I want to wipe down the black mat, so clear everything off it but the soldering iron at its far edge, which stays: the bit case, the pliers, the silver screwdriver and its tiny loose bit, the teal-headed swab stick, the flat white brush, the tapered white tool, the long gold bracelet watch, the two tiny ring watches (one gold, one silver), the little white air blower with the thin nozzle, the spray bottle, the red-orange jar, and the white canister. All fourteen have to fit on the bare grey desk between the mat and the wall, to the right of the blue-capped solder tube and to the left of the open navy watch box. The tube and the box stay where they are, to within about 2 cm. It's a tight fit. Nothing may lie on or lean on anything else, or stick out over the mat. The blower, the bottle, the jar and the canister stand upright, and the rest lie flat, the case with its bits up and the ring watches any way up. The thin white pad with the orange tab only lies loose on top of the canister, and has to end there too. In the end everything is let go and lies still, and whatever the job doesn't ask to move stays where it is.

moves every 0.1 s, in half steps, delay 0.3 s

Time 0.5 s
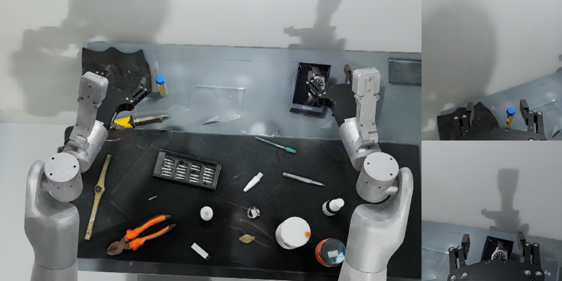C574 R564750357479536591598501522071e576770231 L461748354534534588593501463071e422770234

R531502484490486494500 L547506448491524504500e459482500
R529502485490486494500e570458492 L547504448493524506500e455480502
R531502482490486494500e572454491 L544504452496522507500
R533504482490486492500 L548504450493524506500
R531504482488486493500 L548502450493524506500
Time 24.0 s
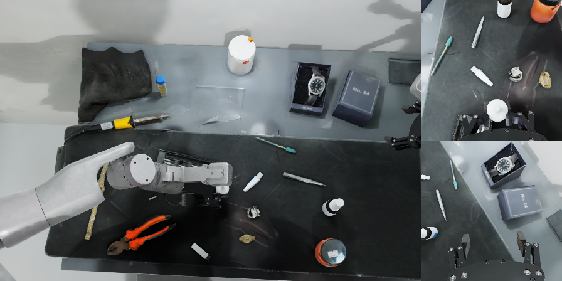C574 R599756330452582531554500584071e624712231 L512788303570571500501499400021e396729268

L544492555500494500500
L547494552500496500500
L546494553500496500500
L544492555502494500500
L544492555
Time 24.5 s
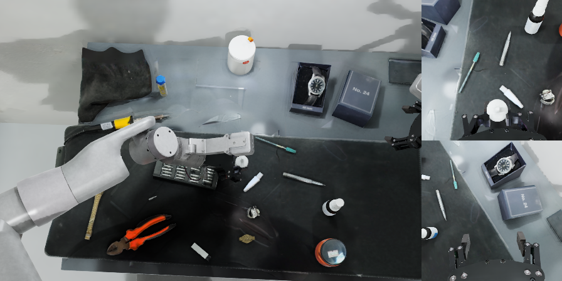C574 R599756330452582531554500584071e624712231 L523787318571570504506499400021e408731277

L546494555500496500500
L546494555500494500500
L546496553
L546496555502496500500
L544504555502494501500
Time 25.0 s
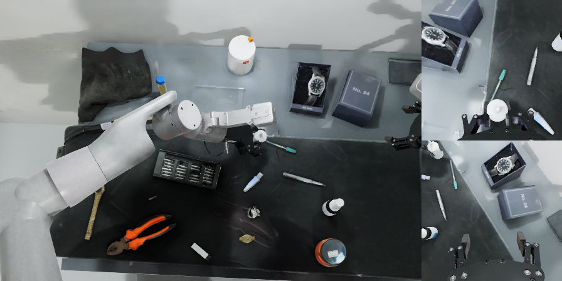C574 R599756330452582531554500584071e624712231 L534785332570571507511499401021e422730284

L545512551
L539528544500496500500
L532544538500494500500
L516554517
L508556498
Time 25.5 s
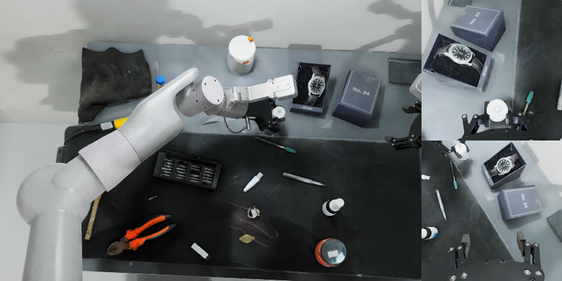C574 R599756330452582531554500584071e624712231 L545786346570570511515500401021e438729288

L501546494
L502536493
L503526495
L504520493
L503512495500500502518
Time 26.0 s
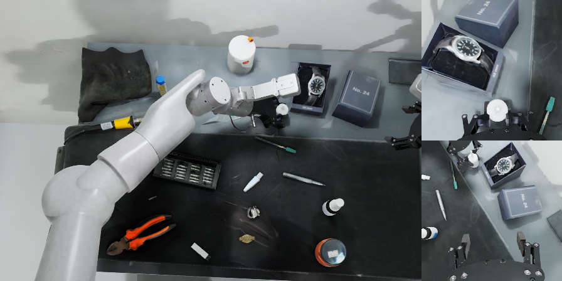C574 R599756330452582531554500584071e624712231 L547797351570570512518500402021e448731287

L503508495500500502518
L503506495500502500512
L503504495
L503504495
L503502497
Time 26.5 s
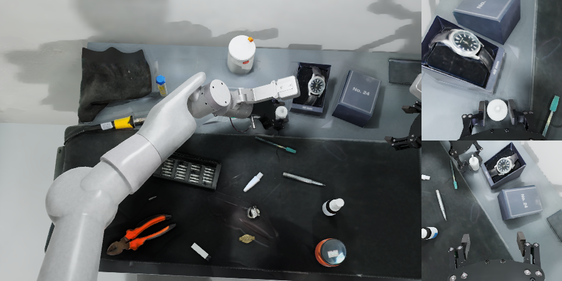C574 R599756330452582531554500584071e624712231 L547800350570570512518500402036e449732286

L501502498
L495496497
L489492498
L475480500
L467468500
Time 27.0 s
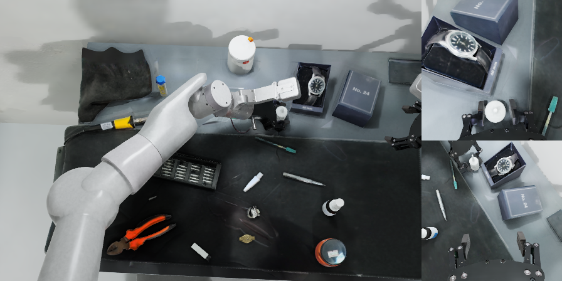C574 R599756330452582531554500584071e624712231 L548800349570570512517500401038e449732286

L455452500
L450444498
L467464502
L489484505
L500494502
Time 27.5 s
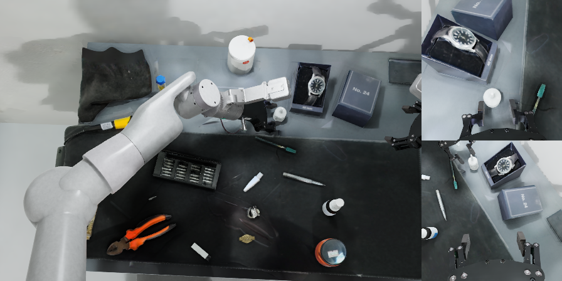C574 R599756330452582531554500584071e624712231 L540793347570571511516499401038e439731287

L499496504
L499496504
L499496504
hold
hold
hold
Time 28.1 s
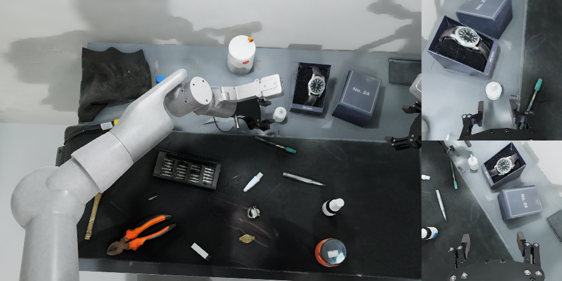C574 R599756330452582531554500584071e624712231 L538790348570571512517500401038e434730287

hold
L494498475499500502500
L488498449499502506500
L483502436499504506500
L484504432498504507500
L483504430498502507500
L484502432499502504500
L484504432499504504500
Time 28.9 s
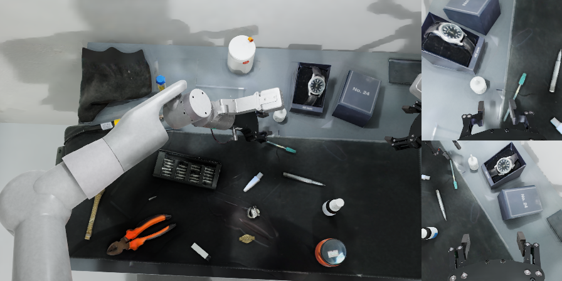C574 R599756330452582531554500584071e624712231 L535790338567573510515500401038e428731285

L484504432499504506500
L483502430499504506500
L483502430498504507500
L484502432498502507500e479518480
L484500434499502506500e479518480
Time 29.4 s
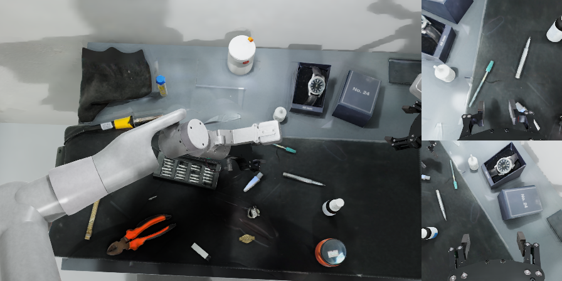C574 R599756330452582531554500584071e624712231 L531790321563577508513500401038e419733281

L484502432499504506495
L484502432499504506495
L484502432499504506500
L483500430497504505500
L484500432499502504500
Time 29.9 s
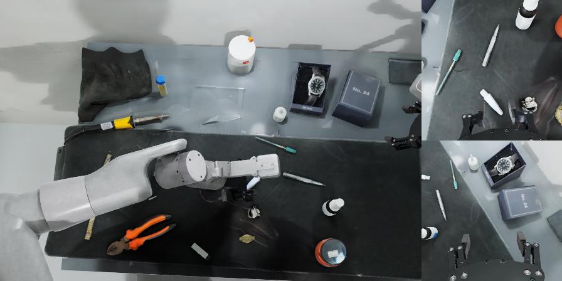C574 R599756330452582531554500584071e624712231 L527790304558581506510500401035e413736277

L484502434499502506500e487500491
L492502457e491484504
L489502470501502504500
L489504464501502504500
L489506455499504504500
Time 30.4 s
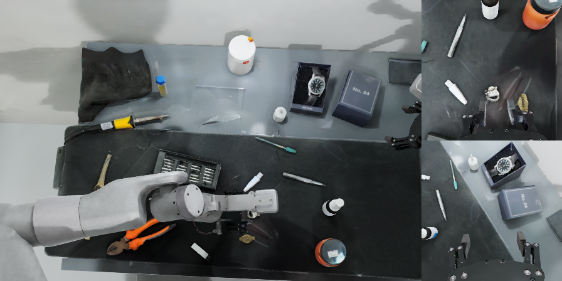C574 R599756330452582531554500584071e624712231 L523790287555584504508499400034e410739274

L494504473e496484507
L495506481e495474514
L491510488503500503500
L494510483
L496510482499502502500e500482510
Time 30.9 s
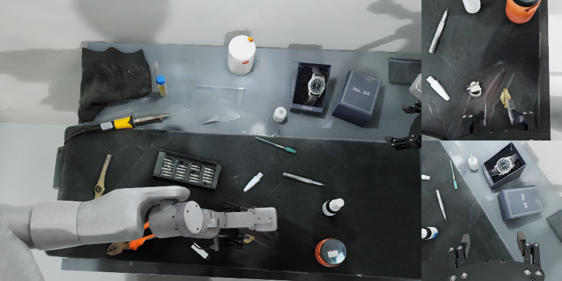C574 R599756330452582531554500584071e624712231 L521790279553585503506499400034e409737274

L496510482e500472516
L494508493
L495508487501500504500
L495506489e503478514
L500502492e501476514
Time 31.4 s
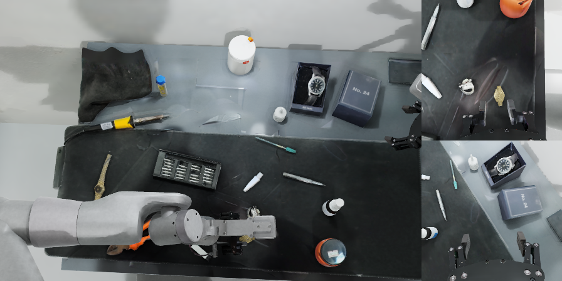C574 R599756330452582531554500584071e624712231 L520792276551586503506499400034e408733276

hold
hold
hold
L508514500
L516526500
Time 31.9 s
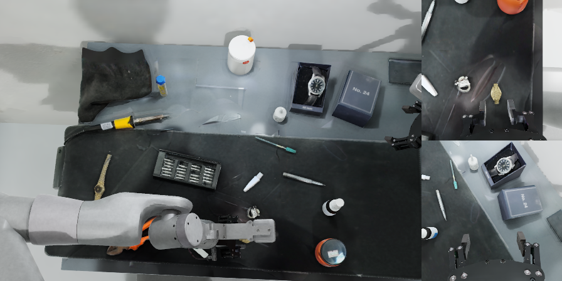C574 R599756330452582531554500584071e624712231 L520793275550587503506499400034e409731278

L520532497
L518532498e522494515
L516526496e521486518
L509520502
L508516500
L506514501
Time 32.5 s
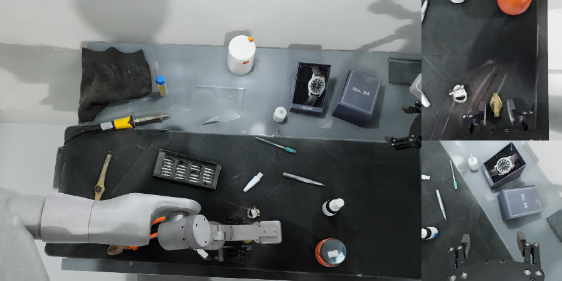C574 R599756330452582531554500584071e624712231 L524799275550586503506499400034e413732279

L503510497500498500487
L501506496500498500487e506486509
L501502496500500500485e504484509
L498502500500502500491
L500502500500500500494
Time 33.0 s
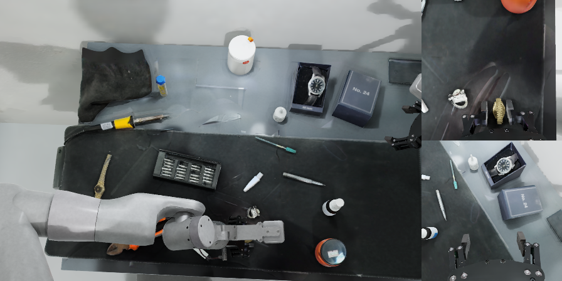C574 R599756330452582531554500584071e624712231 L525803275550586504507500400026e415731281

L499502502500500500495
L500502498498500500495
L500496500500500500505
L500490500
L500476500
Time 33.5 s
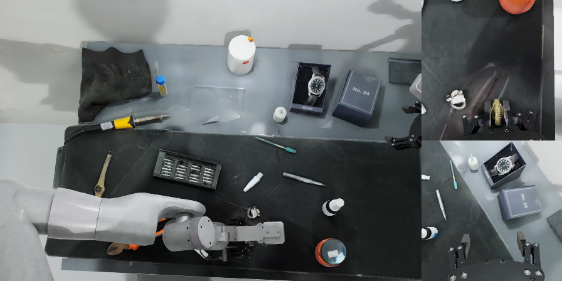C574 R599756330452582531554500584071e624712231 L525803275550586503506500400019e415730282

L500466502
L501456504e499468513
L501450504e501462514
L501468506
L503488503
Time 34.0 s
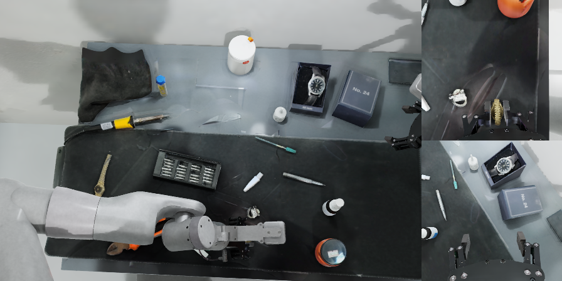C574 R599756330452582531554500584071e624712231 L525798274550587503507499400018e415728282

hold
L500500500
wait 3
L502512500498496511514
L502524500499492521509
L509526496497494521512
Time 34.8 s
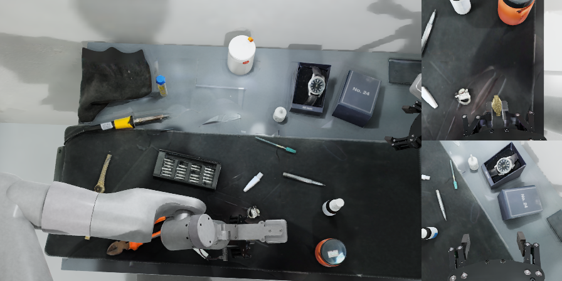C574 R599756330452582531554500584071e624712231 L525793275550586503507500400014e416724284

L509530496497494521507e566476527
L508528498499496513505e547462526
L502522508
L499520502
L501516498
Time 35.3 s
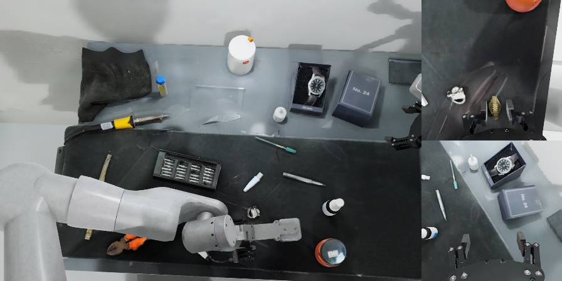C574 R599756330452582531554500584071e624712231 L526799274535594504513499401030e426724288

L501512496498500500482e510478508
L501508496498500500482e511470510
L499498502502502501489
L500490500500502500494
L500478498500500500494
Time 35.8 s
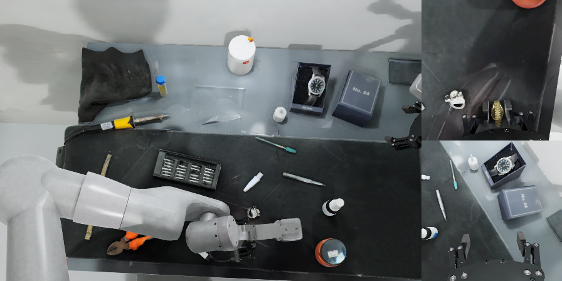C574 R599756330452582531554500584071e624712231 L526803275534594504513500401022e429721289

L500468500500500500494
L500458502500500500504e502458508
L501452504e502450508
L501470506
L502490501
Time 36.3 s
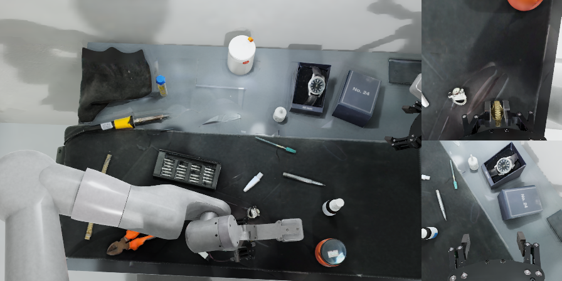C574 R599756330452582531554500584071e624712231 L526798274534594503513499401019e430716290

hold
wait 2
L497500523
L491498549500498500500
L486496571502494500500
L487494573502494500500
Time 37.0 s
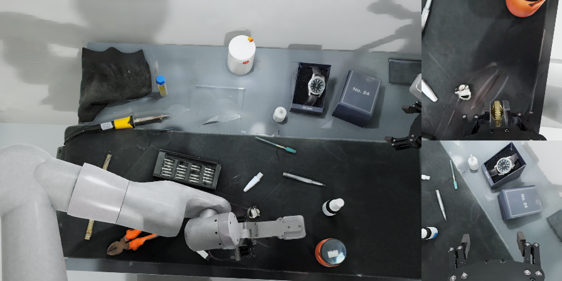C574 R599756330452582531554500584071e624712231 L526793275534594504512499401019e429710291

L485494574500492500500e487466499
L485494574500494500500e492462500
L484496578502494500500
L483496576502494500500
L483496574502494500500
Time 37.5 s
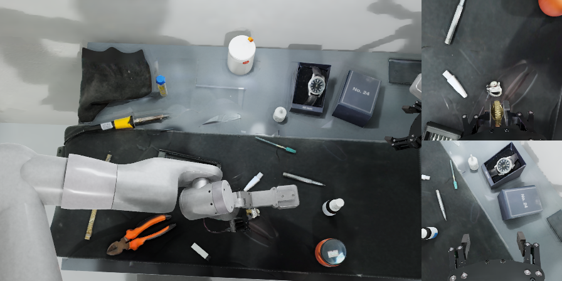C574 R599756330452582531554500584071e624712231 L523792291534594504515499401019e426706291

L485496574502494500500
L485496574500494500500e506476501
L485496574500494500500e511476502
L485494574502494501500
L486496571
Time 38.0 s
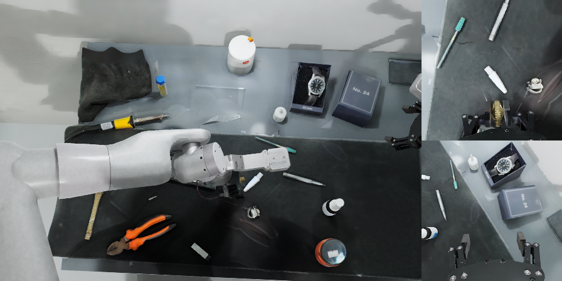C574 R599756330452582531554500584071e624712231 L519791309534594506519499402019e425702291

L486498571502496500500
L486500571502494500500
L486506569
L486508571500496500500
L485520567500494502500
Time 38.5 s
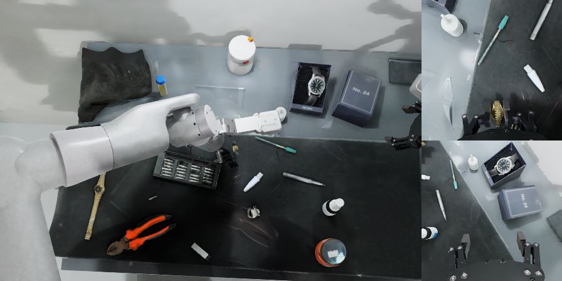C574 R599756330452582531554500584071e624712231 L516791327534594508523499403019e428698291

L488532561
L493546532500496500500
L495550515e509544502
L498542500
L503532495
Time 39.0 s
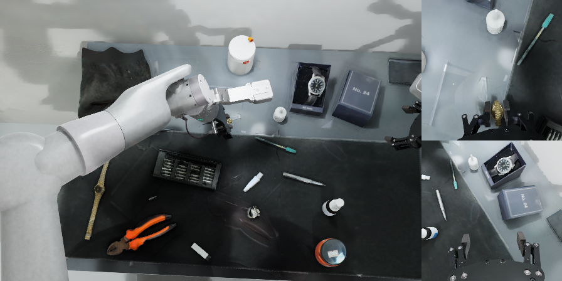C574 R599756330452582531554500584071e624712231 L513795343533594509527500404019e434700293

L502522500
L500518500
L500512500500500500514
L500506500
L500504498498500500496
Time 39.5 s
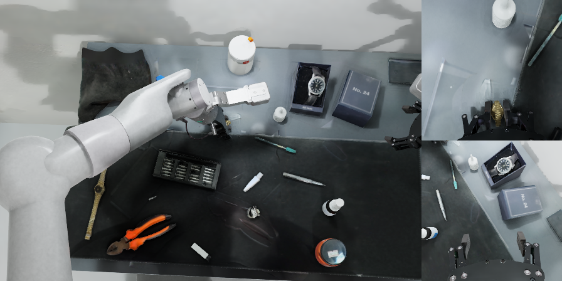C574 R599756330452582531554500584071e624712231 L512803344533594510528500404019e436706293

L501504494498500500490
L501504496498500500493
L499504496
hold
hold
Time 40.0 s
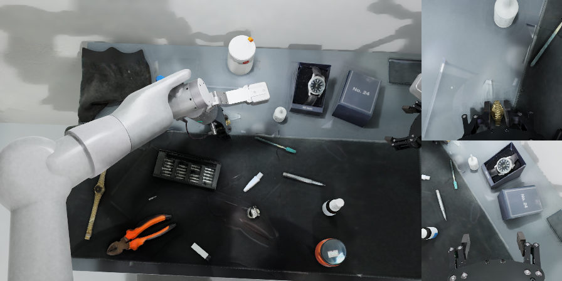C574 R599756330452582531554500584071e624712231 L512804345533594510528500404020e436707293

L500502500500500500506
L500500500500500500506
L500494500500500500505
L500488498
L501474496
L501464496
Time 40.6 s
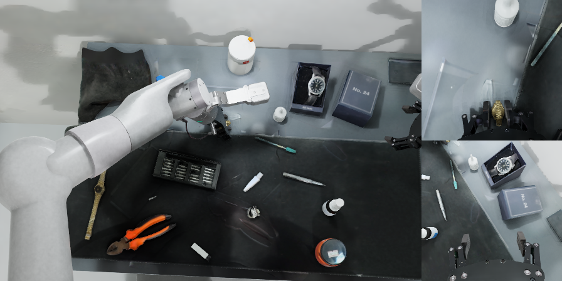C574 R599756330452582531554500584071e624712231 L512804345533594510528500404024e436707293

L501448506
L500438508e483478498
L502456508e487490499
L501482506
L499496502
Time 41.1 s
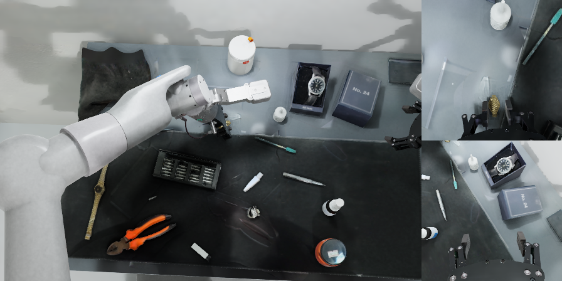C574 R599756330452582531554500584071e624712231 L512796343533594509528499404026e434703293

L499496504
L499496504
L499496504
L499496504
L499496502
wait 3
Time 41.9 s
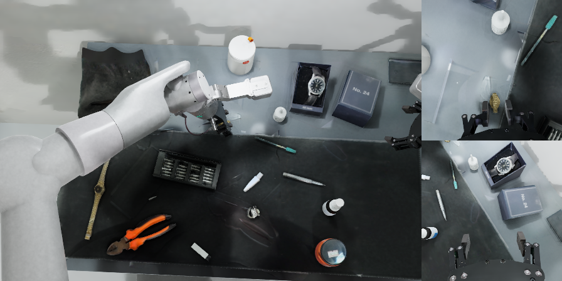C574 R599756330452582531554500584071e624712231 L512793344533594509528500404026e433702292

hold
L496502474501510498500
L490504449501520498500
L481506439500522498500
L483504436499524496500
L482504434501524496500
L482504434501522496500
